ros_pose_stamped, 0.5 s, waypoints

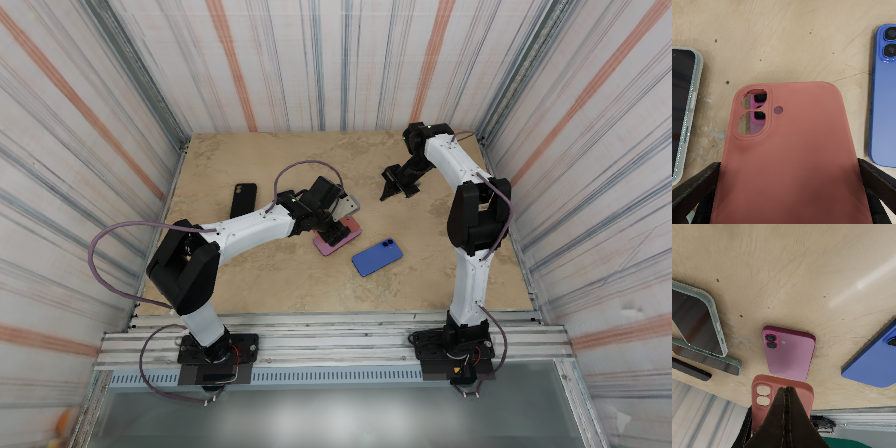R 394 -148 113, -11 51 -85, -80 -55 -22, 0. L 314 -9 95, 34 -41 -84, -82 -56 -6, 75. Camera -114 -2 849, 50 0 -87, -1 -100 0
right_pose: {position: {x: 0.3937, y: -0.1476, z: 0.1127}, orientation: {x: -0.865, y: 0.423, z: 0.168, w: 0.212}}
right_gripper: {position: 0.0000}
left_pose: {position: {x: 0.3139, y: -0.0093, z: 0.0952}, orientation: {x: 0.845, y: -0.456, z: 0.259, w: 0.103}}
left_gripper: {position: 0.0752}

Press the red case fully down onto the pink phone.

right_pose: {position: {x: 0.3955, y: -0.1438, z: 0.1057}, orientation: {x: -0.868, y: 0.416, z: 0.170, w: 0.212}}
left_pose: {position: {x: 0.2990, y: 0.0026, z: 0.0789}, orientation: {x: 0.857, y: -0.459, z: 0.210, w: 0.102}}
left_gripper: {position: 0.0547}
